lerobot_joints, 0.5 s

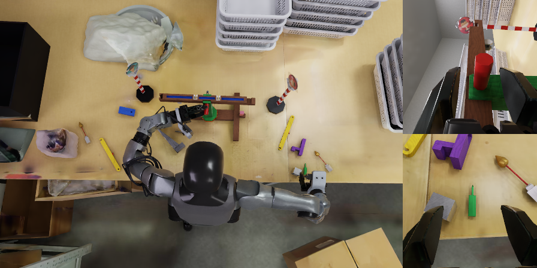R joints 21 -91 63 18 112 -53 40, 106 -417 55, 72 4 -69, 5 -100 0, 59. L joints -40 52 -21 2 25 -50 -9, 291 27 226, 33 -94 6, 0 -7 -100, 40. Camera -48 9 1340, 21 2 -98, 10 -100 0
{"right_j1.pos": 20.9, "right_j2.pos": -91.1, "right_j3.pos": 62.5, "right_j4.pos": 18.4, "right_j5.pos": 111.6, "right_j6.pos": -53.2, "right_j7.pos": 40.1, "right_grip.pos": 72, "left_j1.pos": -39.9, "left_j2.pos": 52.1, "left_j3.pos": -20.7, "left_j4.pos": 2.0, "left_j5.pos": 24.8, "left_j6.pos": -50.4, "left_j7.pos": -9.0, "left_grip.pos": 48}

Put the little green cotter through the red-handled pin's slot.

{"right_j1.pos": 21.3, "right_j2.pos": -91.2, "right_j3.pos": 63.0, "right_j4.pos": 18.0, "right_j5.pos": 111.6, "right_j6.pos": -53.4, "right_j7.pos": 39.5, "right_grip.pos": 73, "left_j1.pos": -39.9, "left_j2.pos": 52.1, "left_j3.pos": -20.7, "left_j4.pos": 2.0, "left_j5.pos": 24.8, "left_j6.pos": -50.4, "left_j7.pos": -9.0, "left_grip.pos": 50}
